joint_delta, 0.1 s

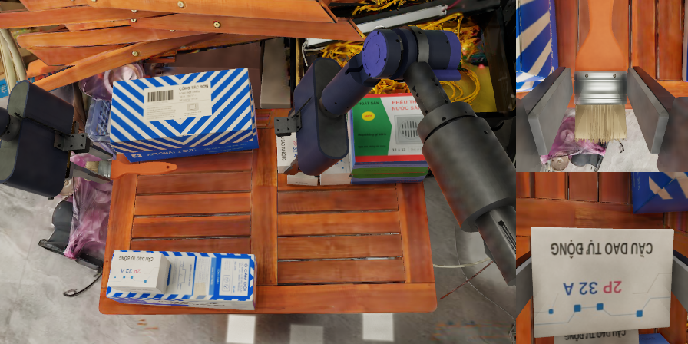R joints 153 -88 -108 -19 39 73 -82, 628 -68 99, 2 36 -93, 99 10 6, 77. L joints 54 79 -72 -68 -44 84 56, 564 248 132, 4 -46 -89, -100 -10 0, 36. Camera 270 -94 884, 37 9 -93, 8 -99 -7

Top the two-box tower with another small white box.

R447498493326478584599459 L500500500500500500500464
